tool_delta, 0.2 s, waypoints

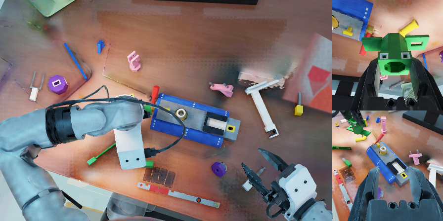R 167 779 85, -60 34 72, 77 0 64, 39. L -79 847 196, -3 96 27, -98 3 -20, 37. Camera 961, 0 97 23, 100 0 0

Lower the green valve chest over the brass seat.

R500500500500500500501 L510439501505501530463
